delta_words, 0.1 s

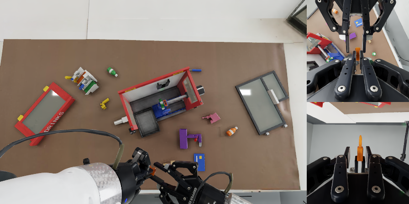R 16 454 -115, -83 39 40, -38 13 -92, 31. L -8 436 -111, 42 90 -6, -38 11 -92, 9. Camera 890, 2 99 14, 100 -2 0

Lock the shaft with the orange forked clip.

R right 20 up 6 near 12 tipnear 1 close 1 L close 9
